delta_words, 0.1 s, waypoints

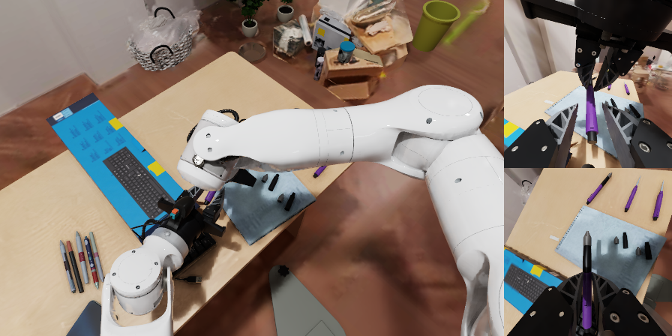R -66 619 367, -3 91 41, 89 21 -40, 14. L -84 632 336, 41 28 87, 90 1 -43, 36. Camera 763, 0 85 53, 100 0 0

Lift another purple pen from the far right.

R left 1 up 1 tipaway 0 close 14 L up 1 tipaway 0 open 1
